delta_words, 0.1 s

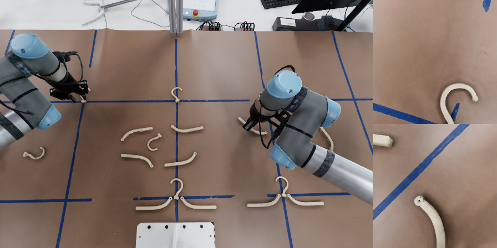R 274 766 291, 0 100 0, -69 0 -72, 32. L -429 767 403, 0 100 0, 95 0 32, 39. Camera 798, 2 93 36, 100 -2 0

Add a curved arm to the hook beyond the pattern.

R right 1 tipaway 0 close 1 L right 2 up 2 tipaway 0 close 1
